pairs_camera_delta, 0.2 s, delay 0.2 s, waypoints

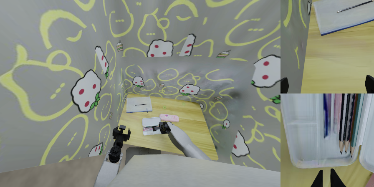R 218 359 802, 0 49 87, -9 -87 48, 9. L -144 296 668, 3 -31 95, 97 23 4, 89. Base. Camera 910, 1 -58 -82

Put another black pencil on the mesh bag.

R: position x=-2 y=-1 z=+9 grip=-1 | L: position x=-1 y=-1 z=+0 rotation rx=+0.1 ry=+0.0 rz=-0.1 grip=-1 | base forward=-1 left=+0 turn_left=+0.0
